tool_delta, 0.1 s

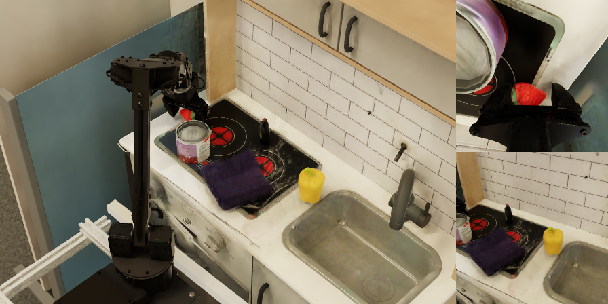R -83 1015 1138, 11 97 22, -89 -1 45, 51. Camera 1103, 0 70 71, 100 0 0

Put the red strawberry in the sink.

R499497500501500501500
